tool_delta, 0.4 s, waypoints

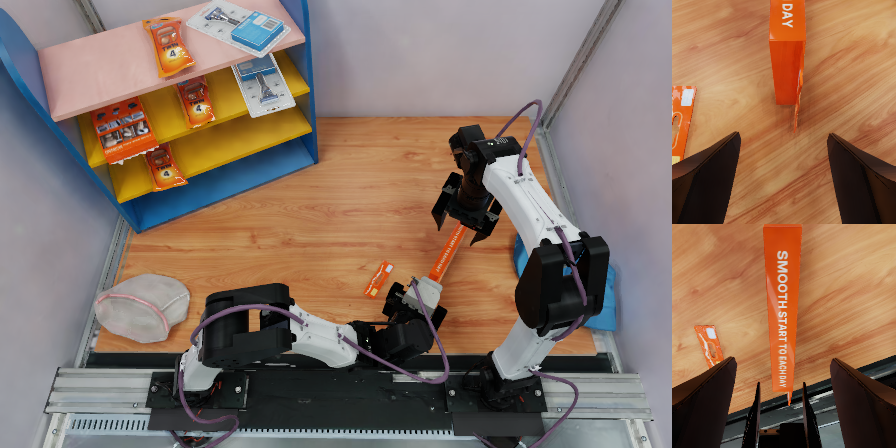R 245 816 464, 9 99 13, 85 -1 -52, 71. L 164 896 332, 50 32 80, 85 -2 -53, 65. Camera 965, -2 86 51, 100 2 0

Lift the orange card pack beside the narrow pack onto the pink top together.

R496502556501501500501 L513507568501499503500
